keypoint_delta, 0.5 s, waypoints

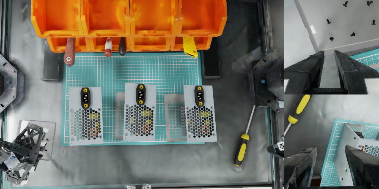R 321 574 -25, -34 93 -16, -89 -37 -26, 39. L -281 752 -50, 5 100 -4, 32 2 95, 13. Camera 806, 2 99 16, 100 -2 0

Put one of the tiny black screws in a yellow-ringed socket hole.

R500500500504502501496498499 L496508502494501501496502510
